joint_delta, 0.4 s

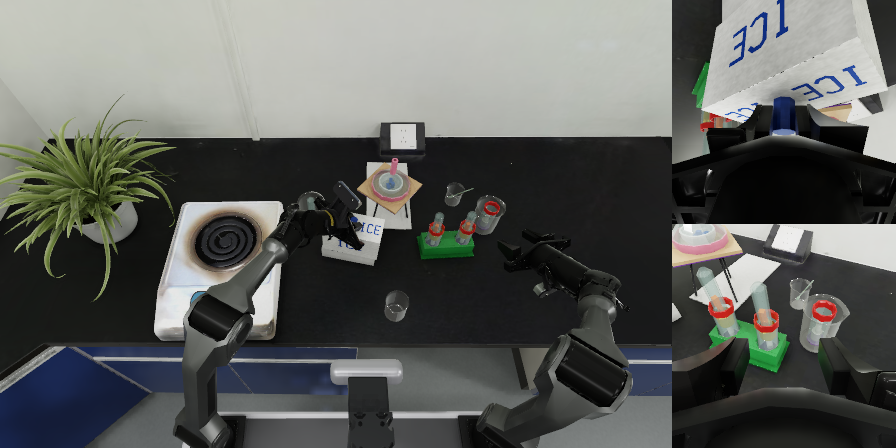R joints -38 94 -56 78 52 68, 397 -394 189, 82 34 -46, 39 -92 3, 56. L joints -28 116 -97 -24 34 41, 465 -11 174, 50 -53 -69, 79 61 11, 18. Camera -117 17 998, 57 1 -82, 0 -100 -2

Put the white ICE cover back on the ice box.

R502509499499494500501 L504486487472503512482
